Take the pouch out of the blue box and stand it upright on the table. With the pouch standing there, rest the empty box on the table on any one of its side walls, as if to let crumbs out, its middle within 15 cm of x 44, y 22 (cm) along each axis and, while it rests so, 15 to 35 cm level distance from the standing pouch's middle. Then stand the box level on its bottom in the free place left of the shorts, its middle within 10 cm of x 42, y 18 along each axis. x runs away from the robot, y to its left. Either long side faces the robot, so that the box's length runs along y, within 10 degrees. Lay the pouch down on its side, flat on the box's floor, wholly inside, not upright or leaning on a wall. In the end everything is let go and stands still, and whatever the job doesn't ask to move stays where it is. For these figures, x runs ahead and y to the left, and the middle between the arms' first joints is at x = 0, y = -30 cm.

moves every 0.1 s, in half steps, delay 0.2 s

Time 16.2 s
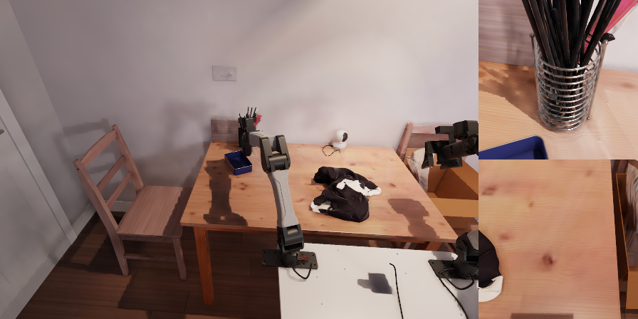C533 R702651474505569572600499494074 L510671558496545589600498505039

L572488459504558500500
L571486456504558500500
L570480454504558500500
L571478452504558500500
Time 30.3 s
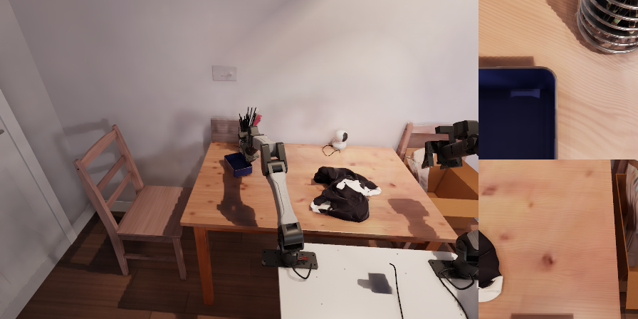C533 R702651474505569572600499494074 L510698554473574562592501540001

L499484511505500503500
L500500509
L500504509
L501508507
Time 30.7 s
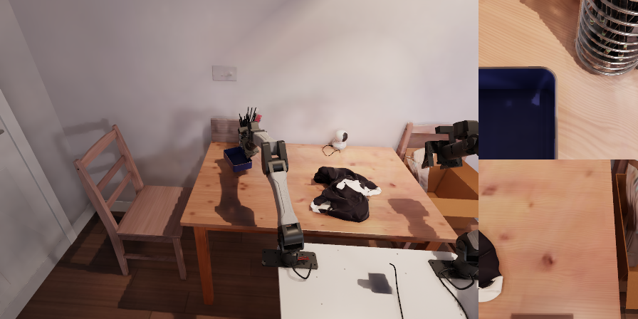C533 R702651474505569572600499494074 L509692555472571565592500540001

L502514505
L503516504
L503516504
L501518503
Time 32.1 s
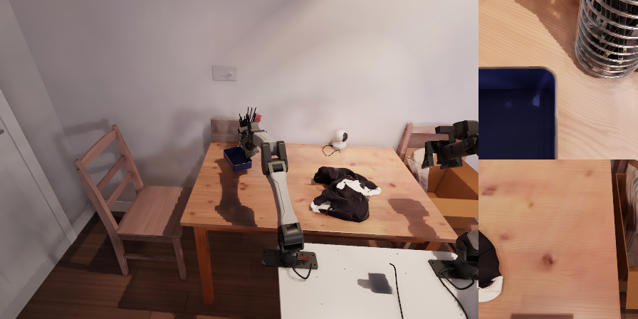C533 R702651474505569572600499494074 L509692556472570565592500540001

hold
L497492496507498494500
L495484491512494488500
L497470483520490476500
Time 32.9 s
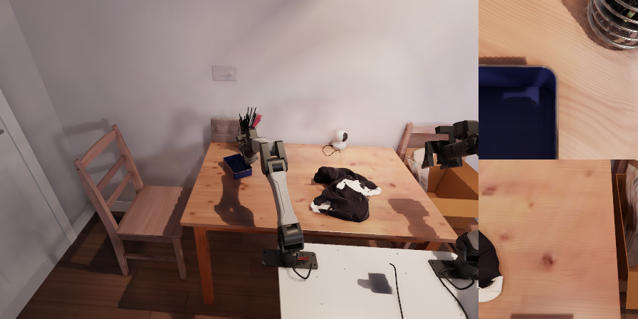C533 R702651474505569572600499494074 L509700552475573564590493544001

L497370496556480456499
L503384495554482455499
L506392492553484454499
L505392489553484454499
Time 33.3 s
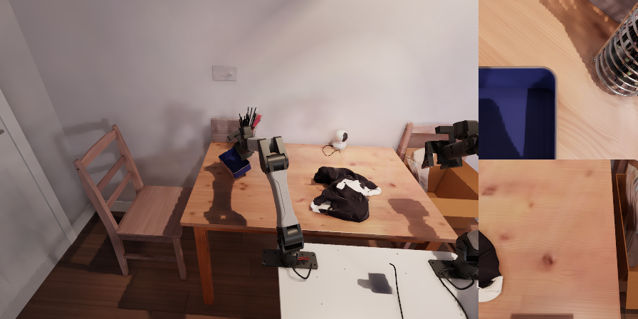C533 R702651474505569572600499494074 L505689549477562575580468551001

L501386489554482455499
L498384490556482456499
L498382490558482457499
L499390488558484457499
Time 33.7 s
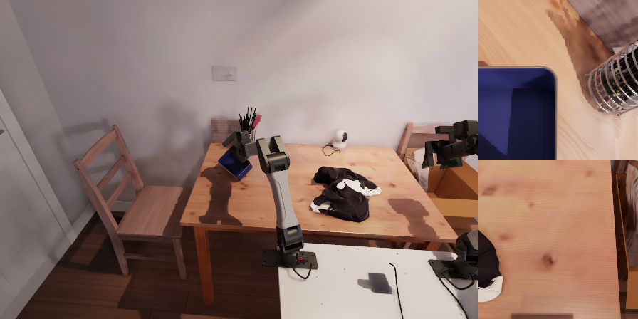C533 R702651474505569572600499494074 L504685546479553582566446552001

L500398487558484457499
L499404484557484458499
L499408484557484458499
L497410483557484458499
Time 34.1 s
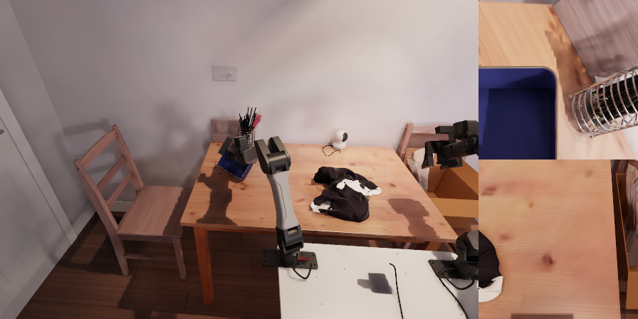C533 R702651474505569572600499494074 L502682544477541588548425547001

L497418479558484457499
L498430477556484456499
L496440476555484458499
L491452476553484458499
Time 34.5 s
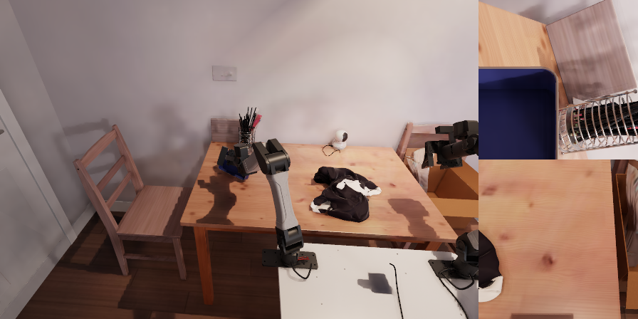C533 R702651474505569572600499494074 L501680541473527593528410534001

L486466478553482458499
L483490479541484464499
L485504480530488470499
L488500483524492478499
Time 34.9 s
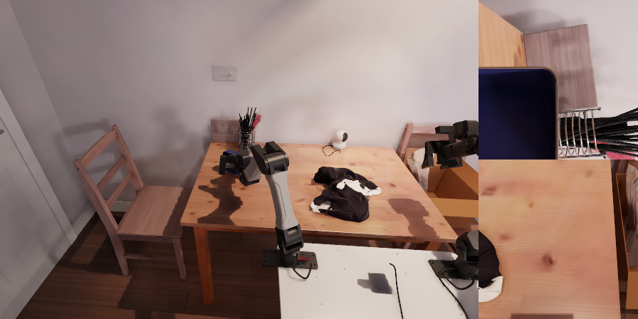C533 R702651474505569572600499494074 L501677539470511595510402515001

L489490486521494483499
L493496488515496487499
L493504488510496489499
L494510489506498492499
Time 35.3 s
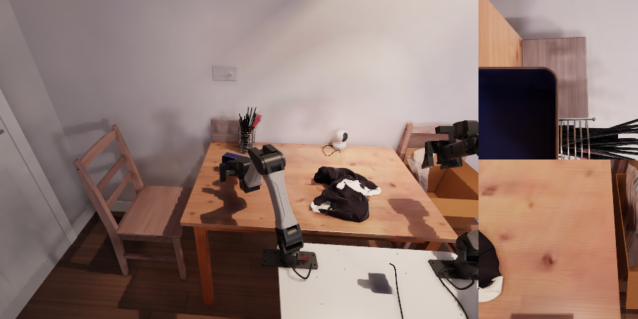C533 R702651474505569572600499494074 L500680538467506594502400507001

L494510489503498493499
L497508488503498493499
L497508488502498492499
L497508488502500492499
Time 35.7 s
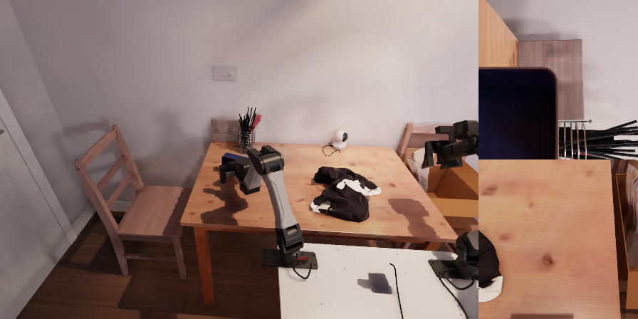C533 R702651474505569572600499494074 L500680538466503594501400503001

L496508489500500491499
L496508489499500493499
L498508490499500493499
L499508493
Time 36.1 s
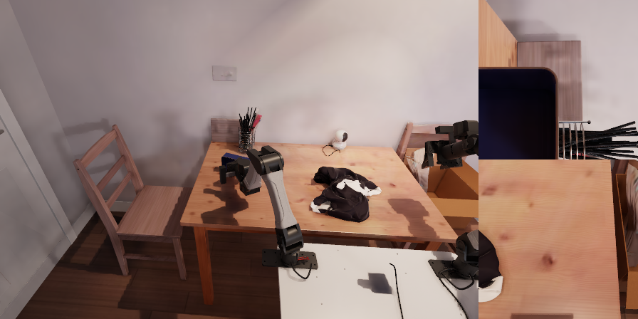C533 R702651474505569572600499494074 L500680538465502594500400502001

L502508496
L503508499
L503508499
L503508499
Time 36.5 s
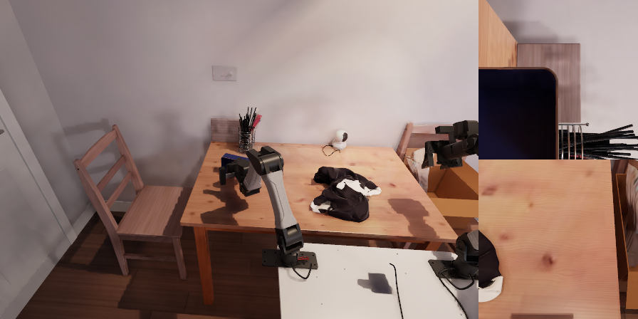C533 R702651474505569572600499494074 L499680537465502594498400501001

L501508498
L501508498
L501508498
L500508500
L500506500
L500506500
L500506500
L500506500
L500506500
L500506500
L502506501
L502506501
L500506500
L500506500
L500506500498500499535
L500506500498500499535
L500502500499500502529
L499480502506500505507
L498470504510500507500
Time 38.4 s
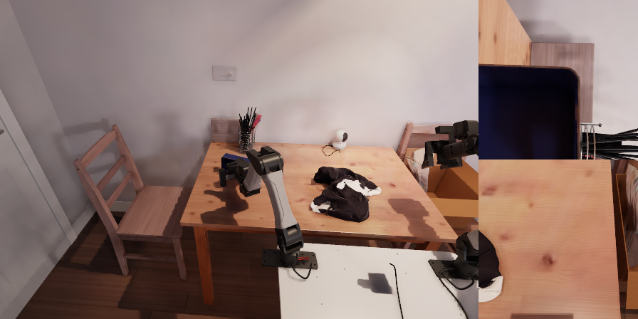C533 R702651474505569572600499494074 L499684536465508593495400506034

L498472504510500507500
L498474504510500507500
L498474504510500507500
L498474504508500506500
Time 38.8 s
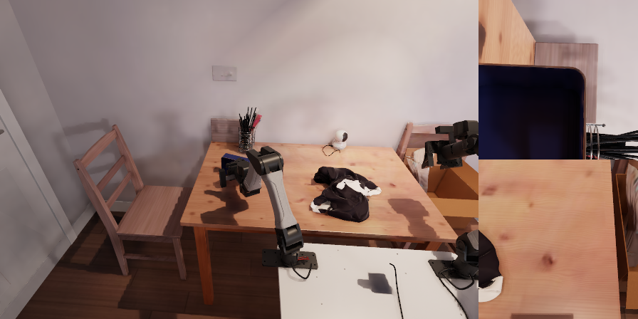C533 R702651474505569572600499494074 L499685536465508593494400507036

L498478504508500506500
L498482504505500504500
L498486504
L498492504
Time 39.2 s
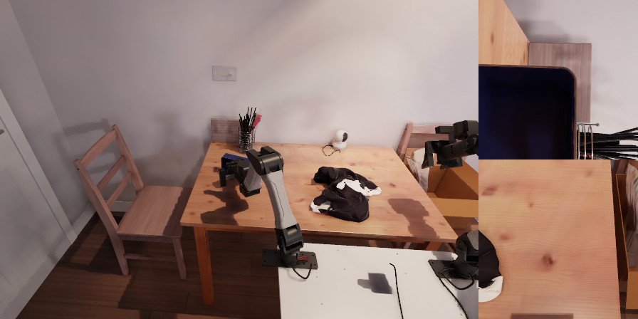C533 R702651474505569572600499494074 L499683536465506594496400504036

L498492504
L499492502
L500496500
hold
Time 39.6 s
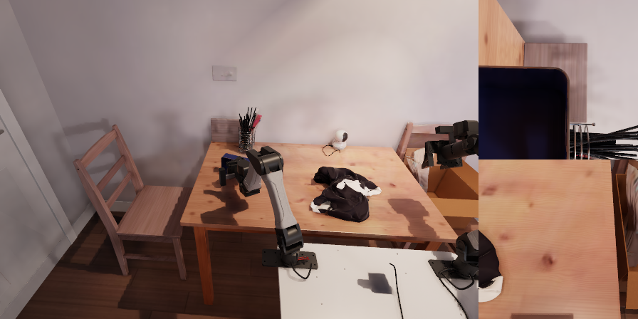C533 R702651474505569572600499494074 L499682536465504594497400503036

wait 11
L500498500500500500464
L500498500500500500464
L500498500500500500478
L500508500
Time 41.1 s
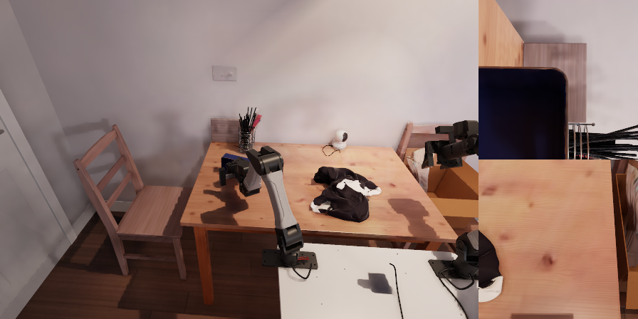C533 R702651474505569572600499494074 L499681536465503594498400503012

L500514500
L500514500
L500486500
L503460499
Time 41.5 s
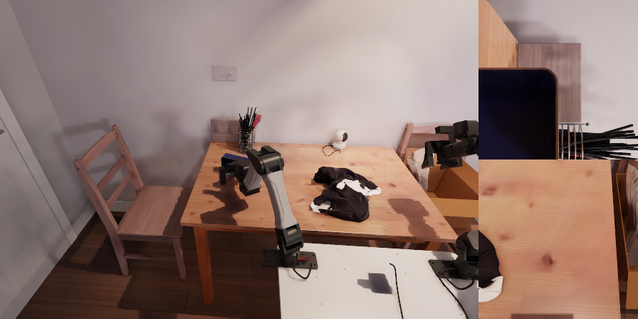C533 R702651474505569572600499494074 L499680536465503594498400502001

L506452492481496502499
L512448484470494508499
L516458475458490514499
L518484471449488514499
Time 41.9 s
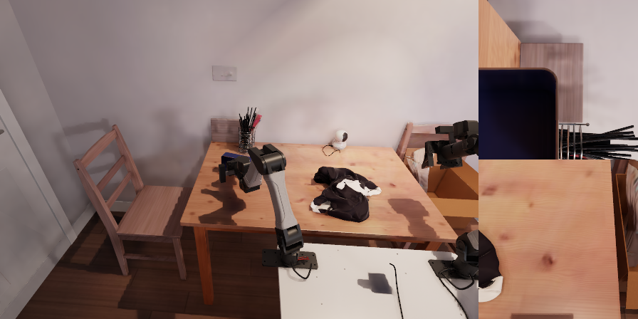C533 R702651474505569572600499494074 L499676536465507593498400507001

L522518468439486513499
L527540471433488511499
L526542473432488512499
L522528473436488514499
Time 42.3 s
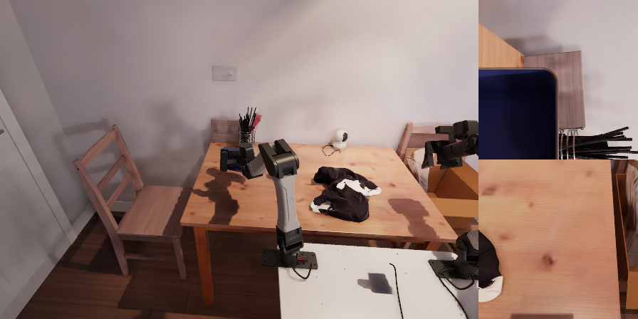C533 R702651474505569572600499494074 L500666532459521589505403525001

L519522469440486516499
L519520465441486518499
L518528462441486518499
L518534458441488518499
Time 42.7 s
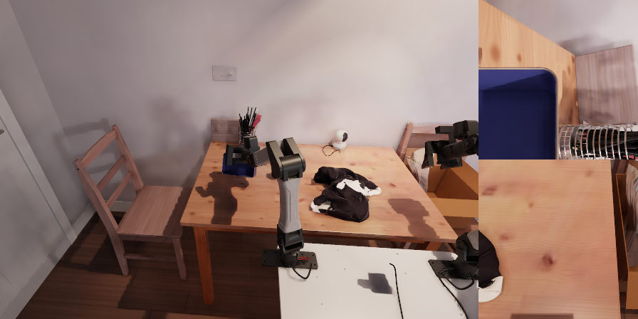C533 R702651474505569572600499494074 L503670529454543578508415552001

L516538457441488518499
L514544456440486520499
L513556458440486520499
L515574458435486520499
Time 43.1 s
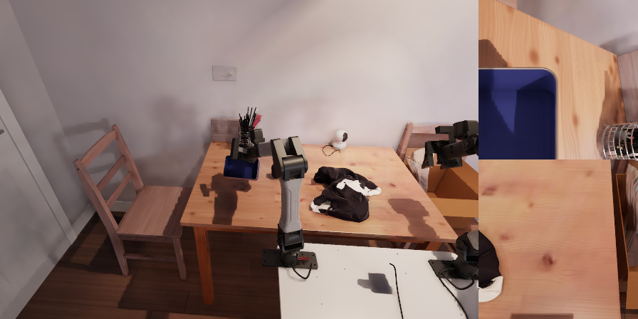C533 R702651474505569572600499494074 L506672525448556564511430570001

L515596454432486519499
L516606448429486520499
L515602445432486519499
L513594449433486520499
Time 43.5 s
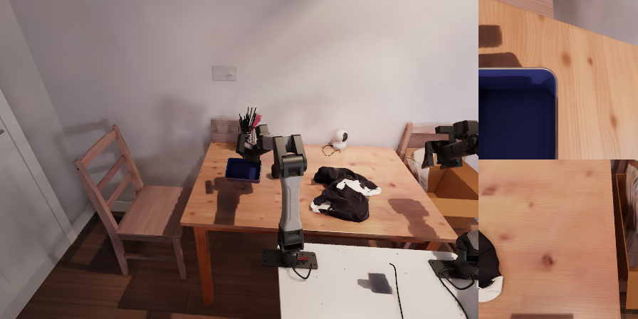C533 R702651474505569572600499494074 L509676521439566545512452587001

L513588453438486519499
L512582455445486518499
L511570457455490516499
L507562461463492513499
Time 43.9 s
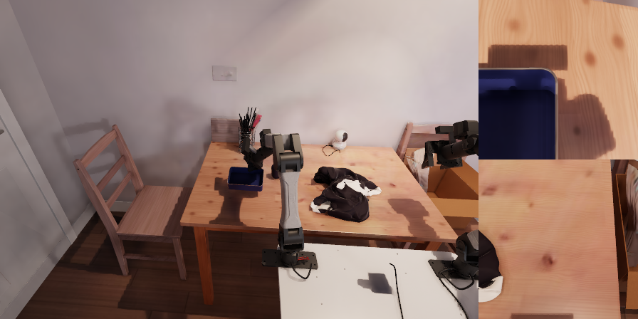C533 R702651474505569572600499494074 L511688517433571523511479597001

L503552470472494513499
L502546481479494512499
L505542485483496512499
L507538490485498508499
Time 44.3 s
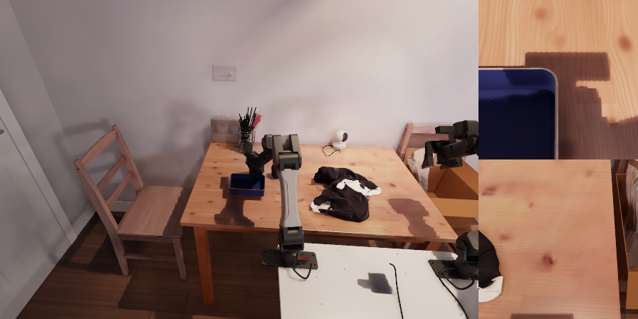C533 R702651474505569572600499494074 L512695512430571510508494600001

L508536493488500507499
L507538494489500508499
L506540496491500509499
L506540496492500507499
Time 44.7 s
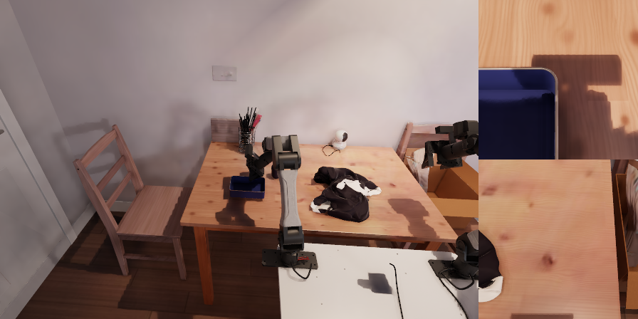C533 R702651474505569572600499494074 L512697511429571506507498600001

L506538496492500507499
L506536496492500507499
L506536496492500507499
L506536496492500507499
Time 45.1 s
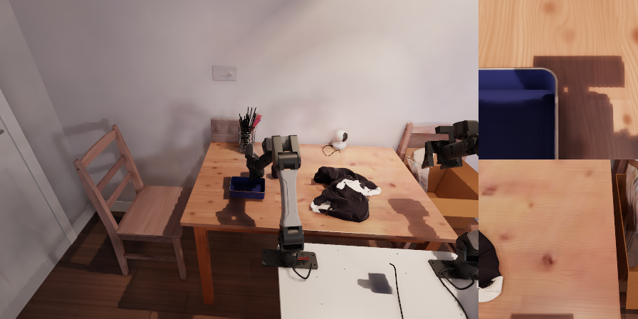C533 R702651474505569572600499494074 L512698511429570506507498600001

L506534496492500507499
L505528498495500506499
L503514499
L500506500
L498506499
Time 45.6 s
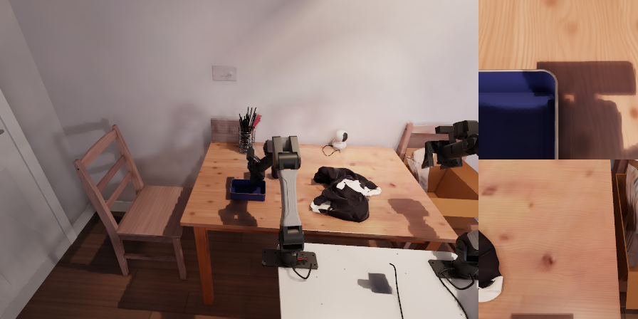C533 R702651474505569572600499494074 L513702511427568504507502600001

L498506499
L500506500
L500506500
L500506500
L501506498
L501506498
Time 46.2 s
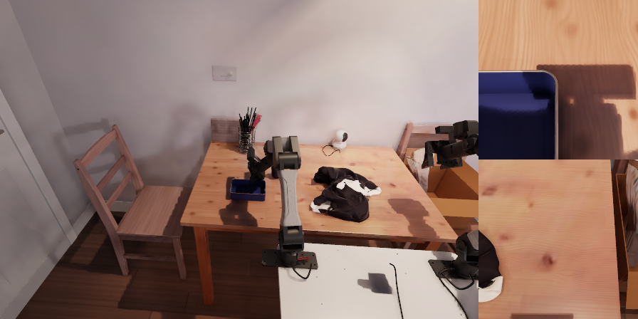C533 R702651474505569572600499494074 L513702511426567504506501600001

L501506498
L503506499499500497529
L503504499499500497530
L504504497499500497524
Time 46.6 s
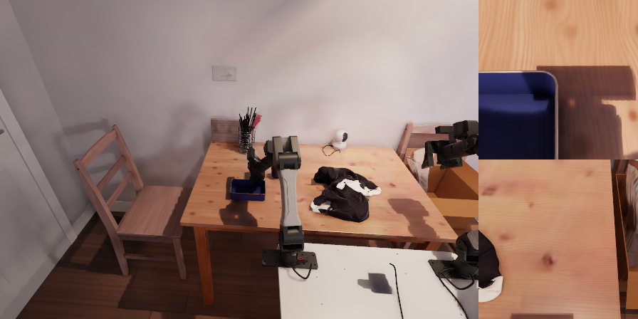C533 R702651474505569572600499494074 L513702511426567504506501600003

hold
L503492504
L503492504
L503492504
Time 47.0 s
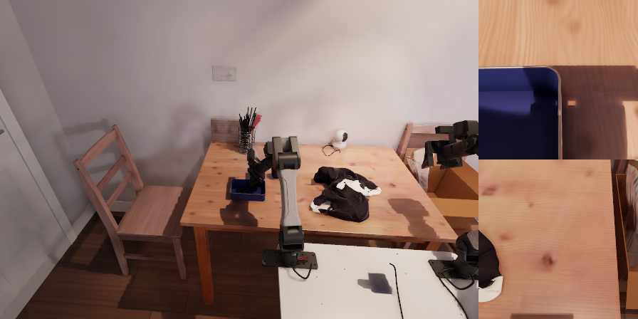C533 R702651474505569572600499494074 L513703510426567503506503600030

L503492504
L509468504
L514444502
L533404500503506499540
